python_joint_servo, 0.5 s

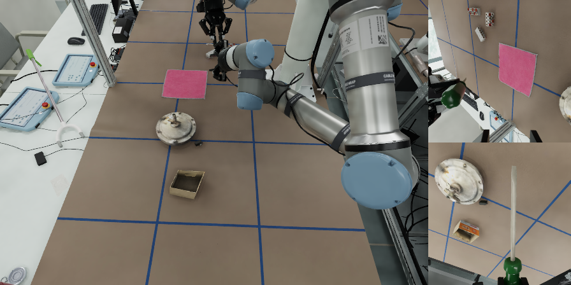R joints 34 -26 90 -72 131 153, 385 198 401, -13 64 -75, -92 -37 -15, 23. L joints -48 -79 -129 -154 -110 90, 402 309 387, 45 -65 -61, 3 69 -72, 50. Camera 371 1118 1002, 2 -58 -81, -100 -3 0
right.servo_j([0.591, -0.458, 1.575, -1.250, 2.282, 2.676])
right.gripper.move(0.023)
left.servo_j([-0.842, -1.379, -2.258, -2.693, -1.913, 1.568])
left.gripper.move(0.050)

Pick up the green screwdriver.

right.gripper.move(0.000)
left.servo_j([-0.745, -1.348, -2.328, -2.855, -1.866, 1.740])
